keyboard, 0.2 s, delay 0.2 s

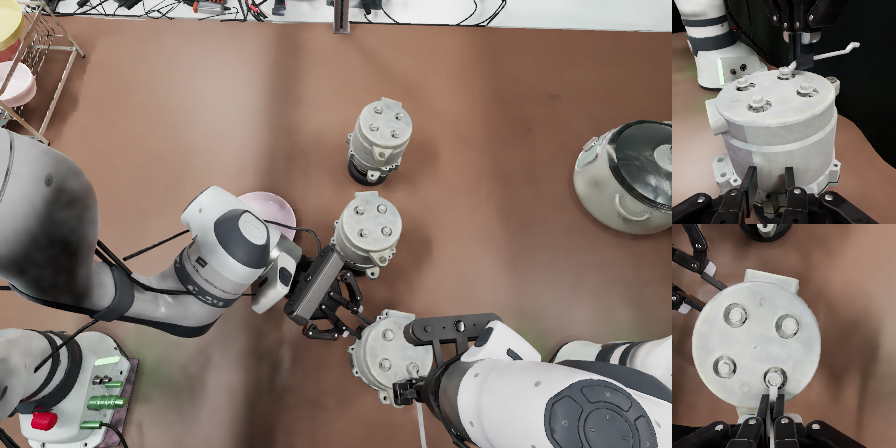R 139 629 -18, -14 99 5, 99 14 8, 7. L 54 686 76, 72 51 -47, -55 0 -84, 27. Camera 838, 2 93 37, 100 -2 0

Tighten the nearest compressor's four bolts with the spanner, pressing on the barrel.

R> e1 x7
